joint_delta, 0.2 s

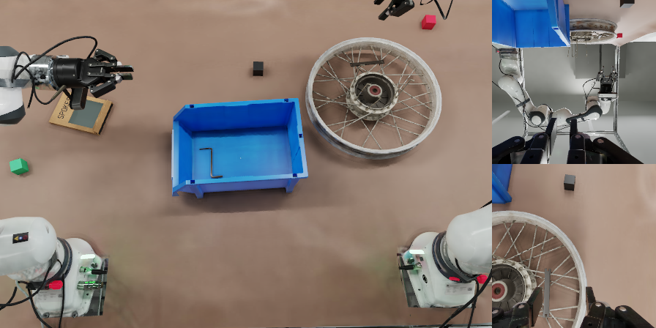R joints -4 22 9 -91 20 115 -98, 670 -386 259, -1 36 -93, 99 10 3, 50. L joints 9 6 -2 -139 -80 88 -33, 446 308 298, 1 -100 -1, 100 1 0, 16. Camera -81 4 1065, 33 1 -94, -1 -100 -1

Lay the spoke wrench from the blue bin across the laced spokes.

R503504494507486486519500 L500500500500500500500499
